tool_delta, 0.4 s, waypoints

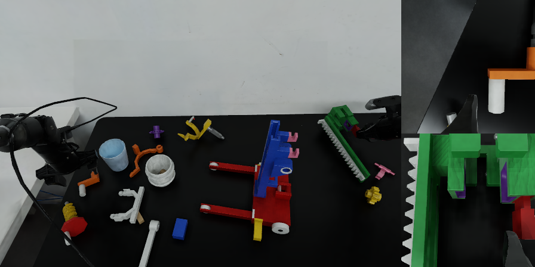R 481 580 521, -13 81 58, 98 0 22, 30. L -357 562 382, -3 98 17, 92 -4 40, 78. Camera 635, -3 73 68, 100 4 0

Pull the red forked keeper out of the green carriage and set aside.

R502496516500500501499 L500500500500500500501
